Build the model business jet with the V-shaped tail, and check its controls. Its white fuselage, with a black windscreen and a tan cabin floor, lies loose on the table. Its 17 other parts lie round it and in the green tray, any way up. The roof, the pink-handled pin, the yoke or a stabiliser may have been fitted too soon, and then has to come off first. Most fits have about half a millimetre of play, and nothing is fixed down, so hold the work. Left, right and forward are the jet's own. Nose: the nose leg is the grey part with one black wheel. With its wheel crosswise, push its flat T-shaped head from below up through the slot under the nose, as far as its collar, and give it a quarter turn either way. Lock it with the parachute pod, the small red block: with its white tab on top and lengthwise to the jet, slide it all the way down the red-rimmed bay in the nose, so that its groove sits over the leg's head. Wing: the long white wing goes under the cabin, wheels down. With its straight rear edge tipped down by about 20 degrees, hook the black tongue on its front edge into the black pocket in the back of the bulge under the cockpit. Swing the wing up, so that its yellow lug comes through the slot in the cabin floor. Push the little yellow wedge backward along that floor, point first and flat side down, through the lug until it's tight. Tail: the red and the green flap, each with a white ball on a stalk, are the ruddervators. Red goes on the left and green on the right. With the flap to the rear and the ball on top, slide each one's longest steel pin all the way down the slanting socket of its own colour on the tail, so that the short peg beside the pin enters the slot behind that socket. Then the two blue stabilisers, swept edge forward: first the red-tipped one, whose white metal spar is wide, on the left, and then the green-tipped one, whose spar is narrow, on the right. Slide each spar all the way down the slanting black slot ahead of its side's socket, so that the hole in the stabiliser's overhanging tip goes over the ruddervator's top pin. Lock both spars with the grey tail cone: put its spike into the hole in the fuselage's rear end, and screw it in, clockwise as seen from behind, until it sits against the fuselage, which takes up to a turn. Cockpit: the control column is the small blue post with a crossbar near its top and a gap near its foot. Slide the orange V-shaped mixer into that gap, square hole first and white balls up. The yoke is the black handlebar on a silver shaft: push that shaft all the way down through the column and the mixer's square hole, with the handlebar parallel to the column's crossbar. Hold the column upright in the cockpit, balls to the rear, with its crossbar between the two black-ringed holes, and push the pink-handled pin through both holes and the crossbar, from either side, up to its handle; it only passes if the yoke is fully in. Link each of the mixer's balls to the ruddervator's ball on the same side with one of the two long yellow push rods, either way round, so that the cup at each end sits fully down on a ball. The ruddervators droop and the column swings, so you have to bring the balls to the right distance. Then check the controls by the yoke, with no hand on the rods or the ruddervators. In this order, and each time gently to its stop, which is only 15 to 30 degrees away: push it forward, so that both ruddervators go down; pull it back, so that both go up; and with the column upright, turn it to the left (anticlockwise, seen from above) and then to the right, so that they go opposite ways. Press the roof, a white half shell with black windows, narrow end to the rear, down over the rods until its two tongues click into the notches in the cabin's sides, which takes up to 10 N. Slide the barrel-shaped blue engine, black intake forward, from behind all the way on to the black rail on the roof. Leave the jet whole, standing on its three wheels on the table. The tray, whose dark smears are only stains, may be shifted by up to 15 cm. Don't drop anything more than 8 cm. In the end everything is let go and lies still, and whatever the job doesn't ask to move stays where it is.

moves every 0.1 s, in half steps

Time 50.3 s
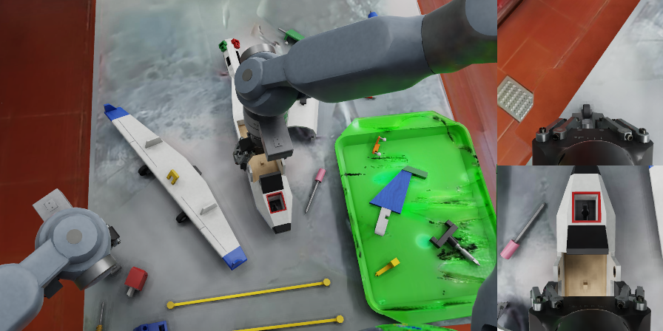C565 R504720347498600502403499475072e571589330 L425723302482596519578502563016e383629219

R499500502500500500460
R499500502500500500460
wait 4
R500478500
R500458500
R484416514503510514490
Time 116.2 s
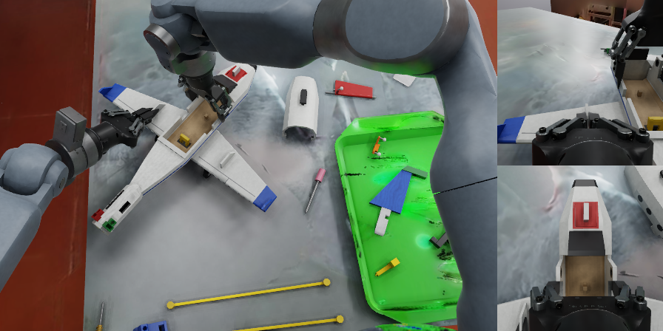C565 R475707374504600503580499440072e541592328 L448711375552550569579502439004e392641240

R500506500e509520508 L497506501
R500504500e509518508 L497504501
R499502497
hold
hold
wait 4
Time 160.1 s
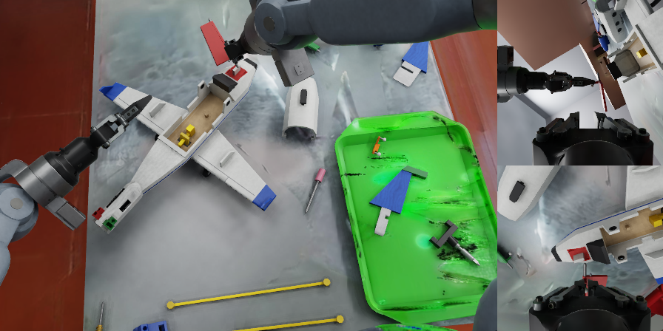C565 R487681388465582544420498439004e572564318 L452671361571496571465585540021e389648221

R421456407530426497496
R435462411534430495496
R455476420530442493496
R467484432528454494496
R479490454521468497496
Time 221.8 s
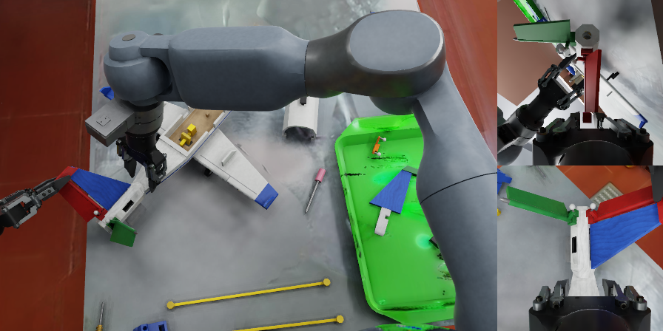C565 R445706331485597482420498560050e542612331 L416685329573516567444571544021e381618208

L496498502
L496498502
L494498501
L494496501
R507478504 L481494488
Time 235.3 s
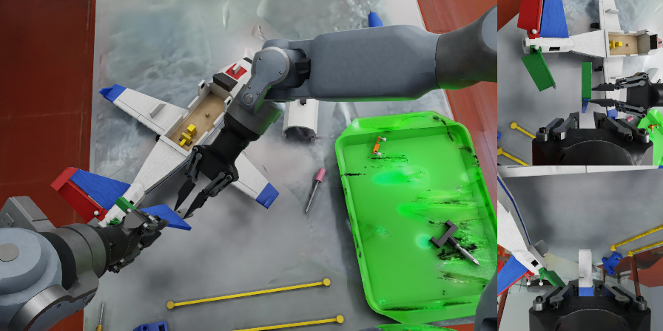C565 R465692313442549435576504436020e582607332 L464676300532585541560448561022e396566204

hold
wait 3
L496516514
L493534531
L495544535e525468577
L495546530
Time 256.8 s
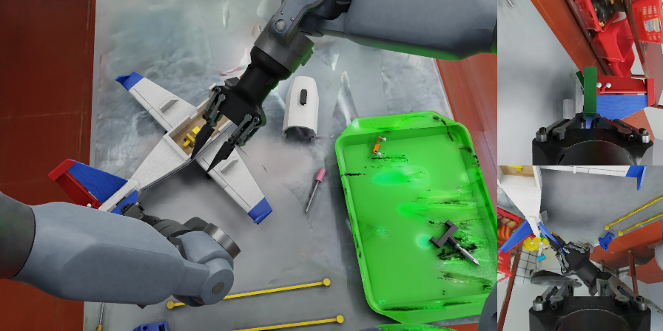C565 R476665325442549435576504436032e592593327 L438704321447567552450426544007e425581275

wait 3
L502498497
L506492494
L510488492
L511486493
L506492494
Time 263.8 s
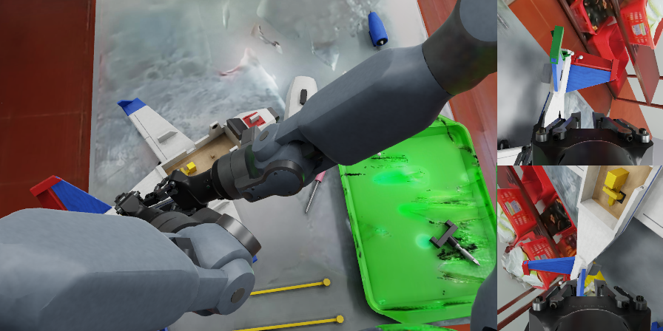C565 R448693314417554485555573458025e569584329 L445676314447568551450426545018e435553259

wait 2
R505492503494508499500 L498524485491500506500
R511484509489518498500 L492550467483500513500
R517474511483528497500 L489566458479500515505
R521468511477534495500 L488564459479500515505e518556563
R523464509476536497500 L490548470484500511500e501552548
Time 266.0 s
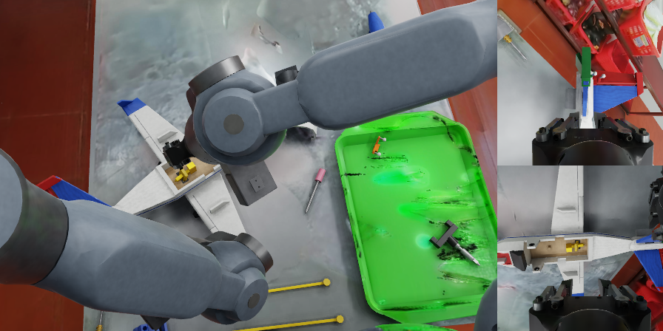C565 R471666330467589532416488447039e577572323 L442691305439568540459429558022e439564272

R483502513463572498508
R460532501461576502506
R455558489458576500508
R455556493457578501506
R453554492457576501508
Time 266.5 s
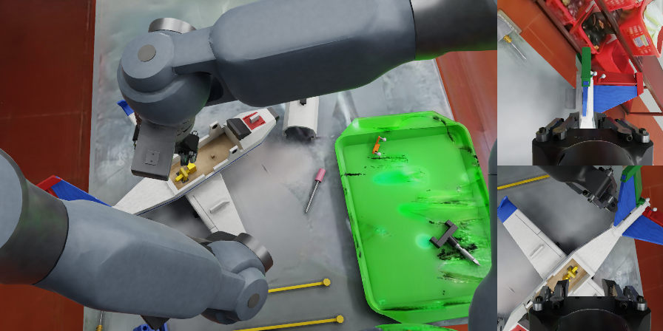C565 R461675328484598513404482519049e560580327 L442691305439568540459429558022e439564272

R455554493457576501505
R455554489464564501500
R455556489470552503500
R456556484476542504500
R458556484478540505500e474544505
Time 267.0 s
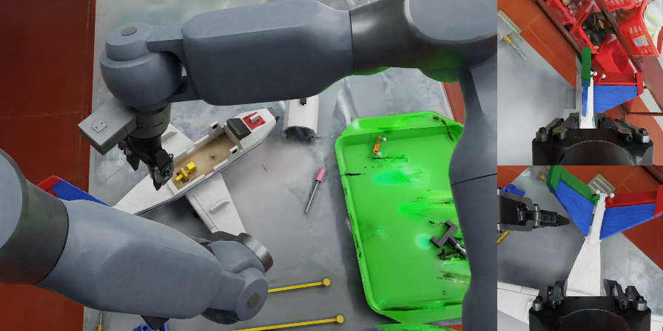C565 R450688324483598493427493568053e552596331 L442691305438568540459429558022e439564272

R466546483482532503500e477526502
R476538492486526500500
R483526494490516501500
R489518495494510501500e489498498
R492506495e490486496
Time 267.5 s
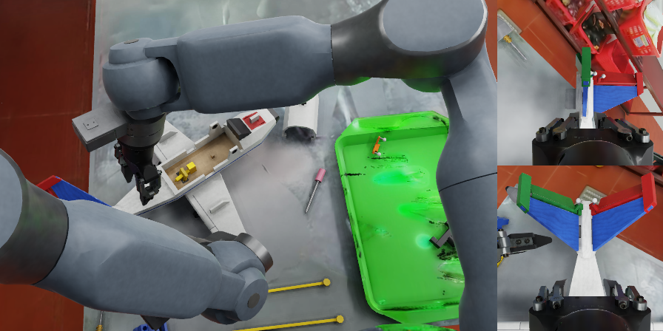C565 R445695322480597486440500580053e548601332 L442691305438568540459429558022e439564272

hold
hold
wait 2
R486514492
R474528481
R469546474
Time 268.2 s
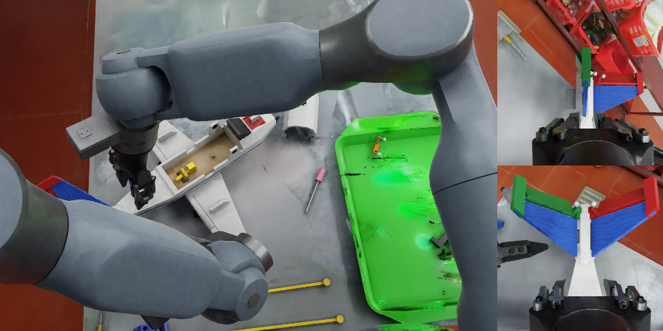C565 R441699320480597487440499580053e544601331 L442691305438568540459429558022e439564272

R470552477e455508489
R481544486e462496488
R493530500
R496512507
R499506502
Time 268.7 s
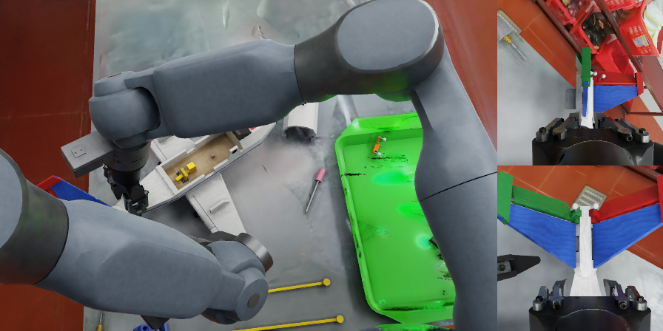C565 R438706317480597486440499580053e538603329 L442691305438568540459429558022e439564272

hold
hold
hold
R500502500500500500474
R500500500500500500474
R500500500500500500481
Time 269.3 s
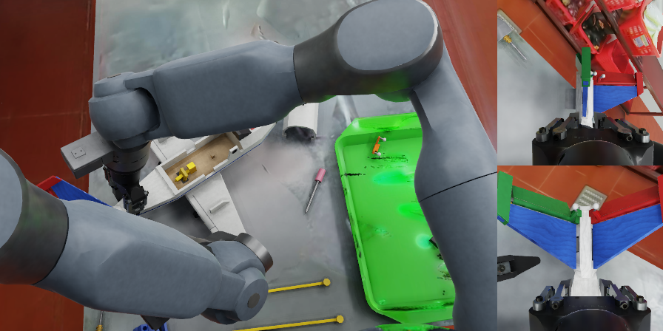C565 R438706317480597486440499580040e538603329 L442691305438568540459429558022e439564272

R500500500500500500488
R500500500500500500488
R500500500500500500488
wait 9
L481512500
L461526499499502502500
L450536497
L451540500
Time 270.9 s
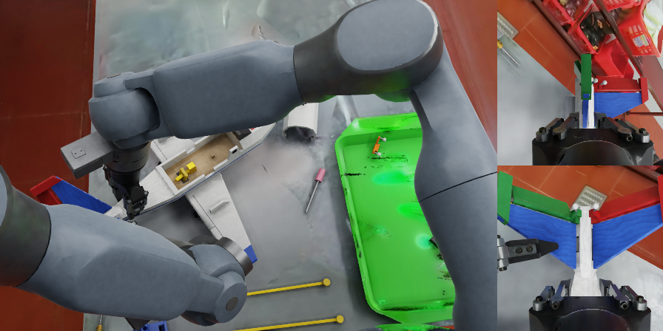C565 R438706317480597486440499580040e538603329 L435696306438568541461429559022e435568272

L464530506
L477522507
L491510506
L497504501
L502500501502500501478
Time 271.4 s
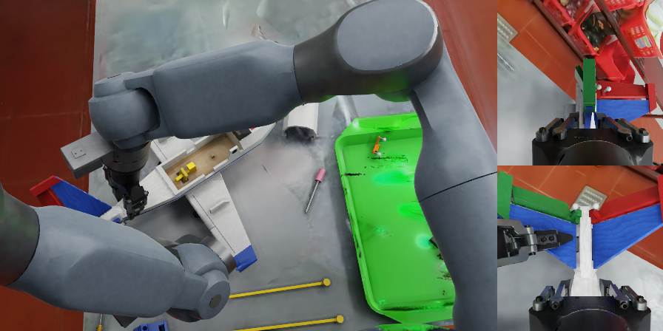C565 R438706317480597486440499580040e538603329 L430700306438567540460429558018e431571273

L502500501502500501478
L503500499500500500487
L502500501500500500494
L500500500500500500494
L500500500500500500494
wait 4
L499502502
L497504505
L496506507
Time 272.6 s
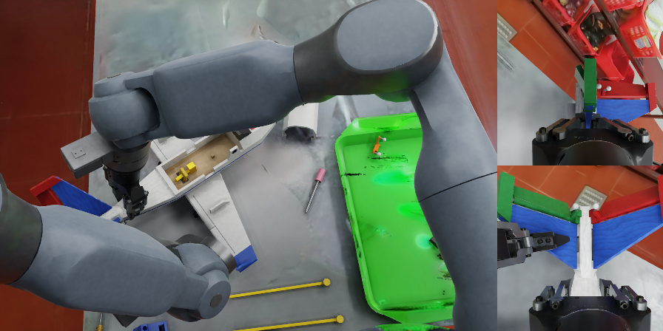C565 R438706317480597486440499580040e538603329 L430700307438567540461429558007e432571273

L496508507
L497506505
L498504503
hold
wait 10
L499504502500498500519
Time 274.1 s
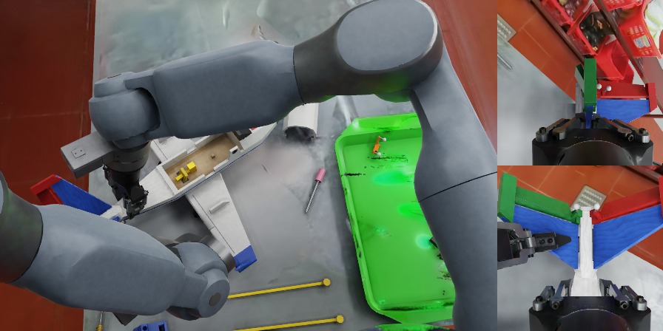C565 R437706318480597487440499580040e538603329 L430701308438567540461429558008e432572274

L499504502500498500519
L500502500500500500516
L500500500500500500505
hold
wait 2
L510490492
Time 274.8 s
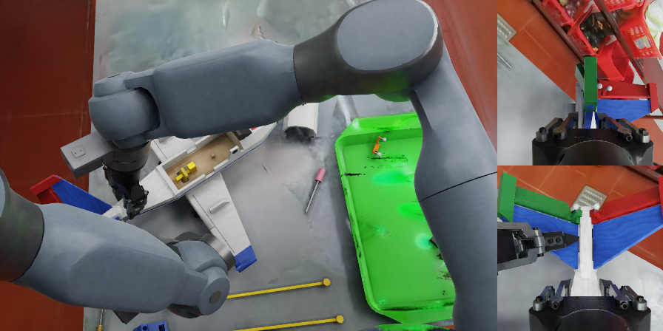C565 R438706317480597487440499580040e538603329 L430701307437567540460429558024e432572274

L520478487
L530468486
L531466484
L520480491
L508492498
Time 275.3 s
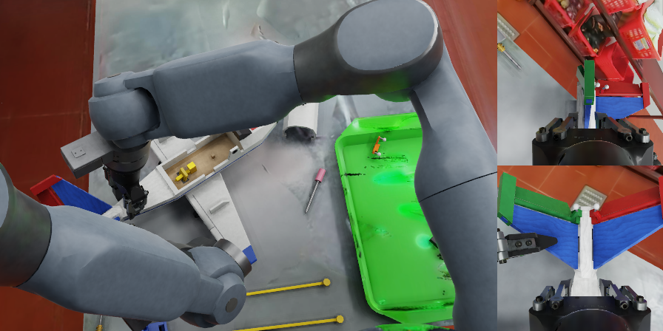C565 R437706317480597487440499580040e538603329 L435695304437567540460429558024e434567272

hold
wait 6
L508490498499504490500
L518480494497508482500
L524466491495512474500
L533460488494516468500
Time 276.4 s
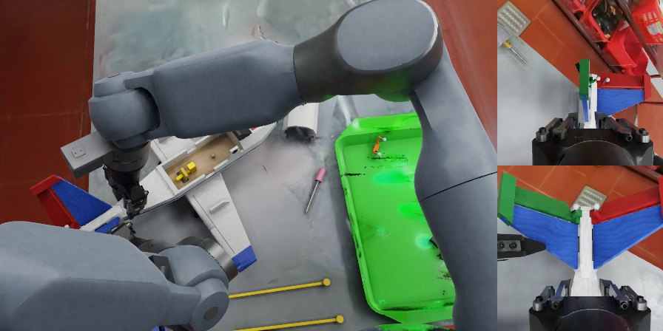C565 R437706317480597487440499580040e538603329 L440691303451577542455437563024e423562258

L533454488495516466500e432444364
L535454486495514466500e446452359
L527450486497514467500
L530454486495514466500
L532456487493514465500e459502369
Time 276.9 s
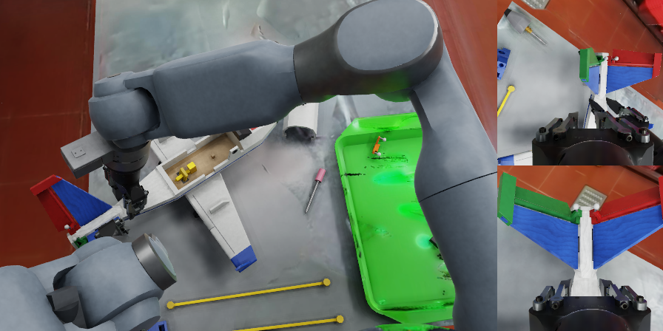C565 R437706317480597487440499580040e538603329 L450679299485590542448457573024e405557223

L530454490495514466500e476504379
L526452492497512467500
L528452494495512466500
L529454495495514466500e497508425
L528452496496514465500e510496438
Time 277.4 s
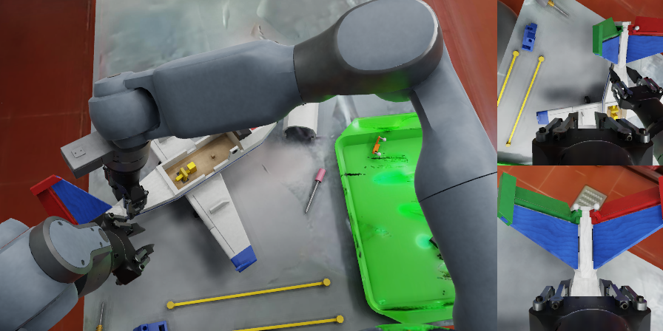C565 R437706317480597487440499580040e538603329 L460668296520591536449478583024e400561199

L530446493493514463500
L537442493491512457500
L557428491487514445500
L574418487482518435500e480526513
L576414488479516431500e479524534
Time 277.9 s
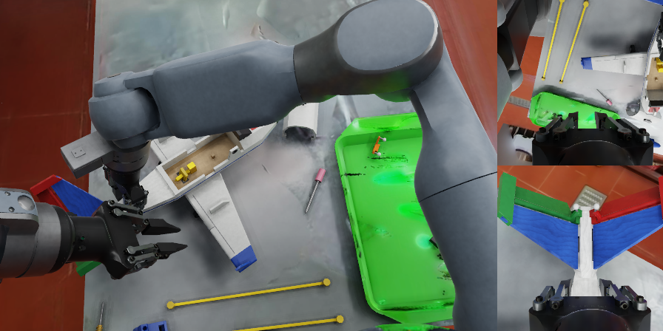C565 R437706317480597487440499580040e538603329 L477649290566573518461512591024e396567196

L574418487479516431500
L575414490479514428500
L572414490477512427500
L557414503473504429500
L545420514466496434500
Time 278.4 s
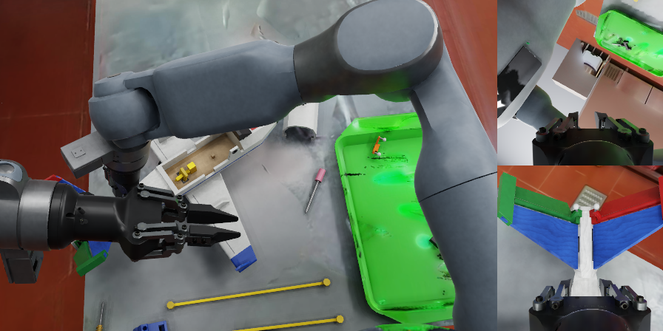C565 R437706317480597487440499580040e538603329 L495624289598518501490549587024e390576209

L541420518465494436500
L540420515467496435500
L521428520466490437500
L499438525464484440500
L462450538464472445509
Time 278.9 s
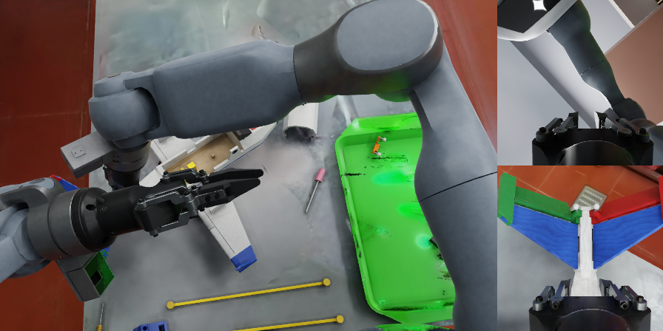C565 R437706317480597487440499580040e538603329 L497603298589460521517573567027e386589213

L436456547462466451509e475562442
L409476547459458456512e478564399
L397486537459454460508
L385514523462452474511
L380530511467452489508
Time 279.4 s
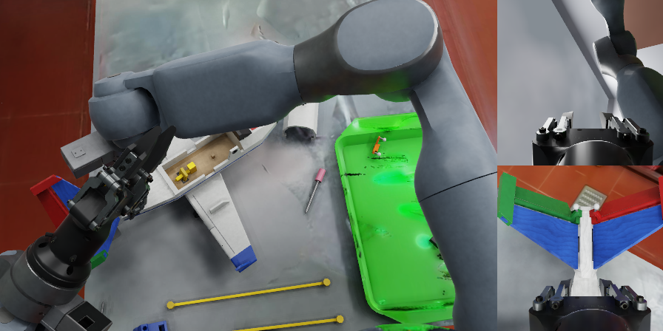C565 R437706317480597487440499580040e538603329 L471603308560454565515587547042e386607185

L377540501472454497509
L384538489477458502505
L392552466481464519500
L399570442481472535500
L395586435481472542500
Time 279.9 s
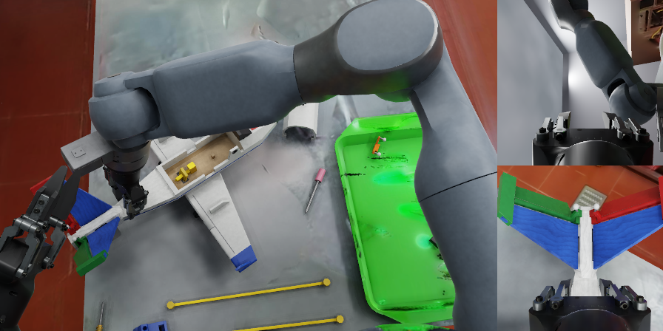C565 R437706317480597487440499580040e538603329 L443619300541478589486594530048e415641143

L393594434482472545500
L415608428482478552500
L436618425483486558500
L451616423484492556500e579460452
L458612424485494554500e564438457
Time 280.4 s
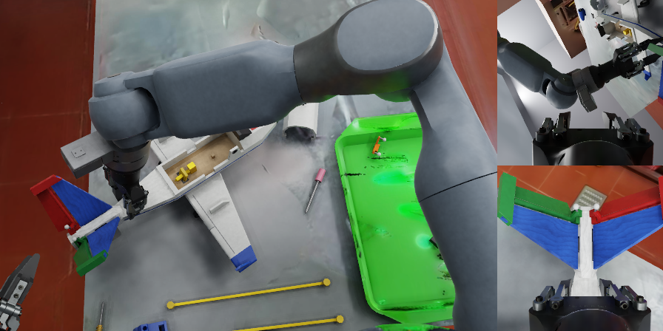C565 R437706317480597487440499580040e538603329 L426646282531509595438577513048e441640128

L475604438486496545500
L486588454488496535500
L499576464491498530500e525452483
L506572468492500528500e518452486
L512576470489502526500
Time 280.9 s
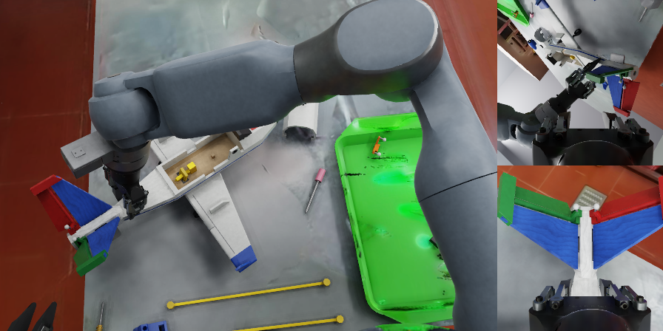C565 R437706317480597487440499580040e538603329 L424667271523526594416553506048e451630122

L510572473491502525500
L510570473491500525500
L509570470491500525500
L509570470491500525500
L509572470491500525500
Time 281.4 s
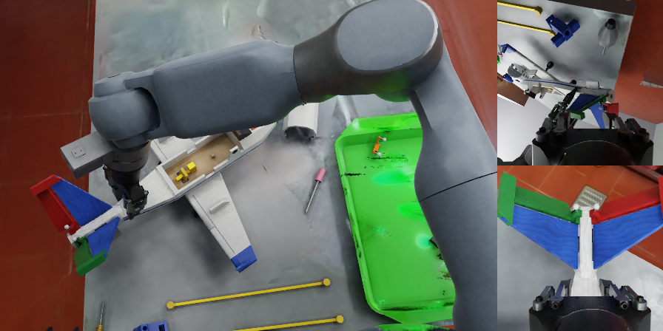C565 R437706317480597487440499580040e538603329 L425685265515538591405530504048e457626121

L509572470491500525500
L509572470491500525500
L507572469491500525500
L507572469491500525500
L507562474495500520500
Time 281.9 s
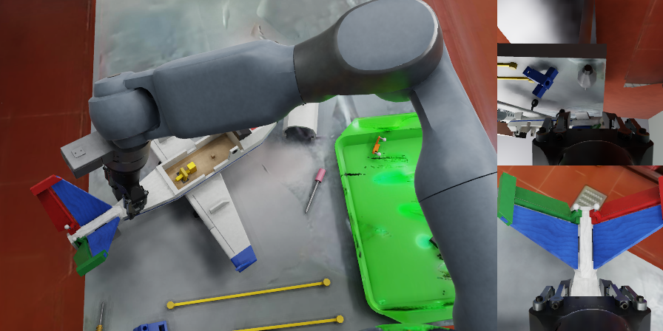C565 R437706317480597487440499580040e538603329 L427702258506546588400506503048e462625120

L505550480495498516500
L502536485495498511500
L504520490497500505500
L501512494
L499506497e493494500
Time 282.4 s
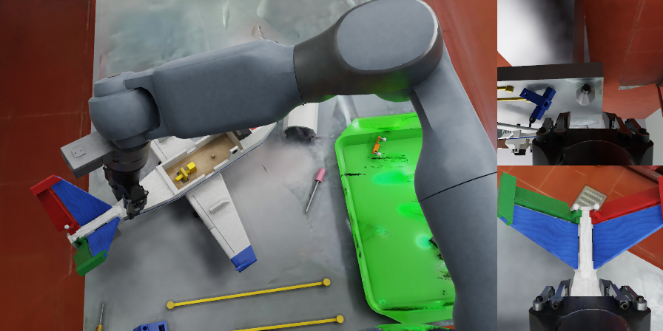C565 R437706317480597487440499580040e538603329 L428708256502549587400498503048e465626120

L499504497e493494500
L502504497
L502504497
L502504497
L502504497
L502504497
L502504497
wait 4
L498502499500494493500
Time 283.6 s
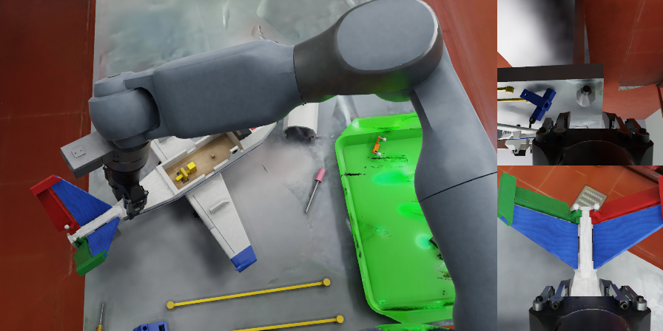C565 R437706317480597487440499580040e538603329 L428708255502549587400501501048e464625120

L498502499499488483500
L498502499496482472500
L500500500498480466500
L499496502497478463500
L499498502495476462500
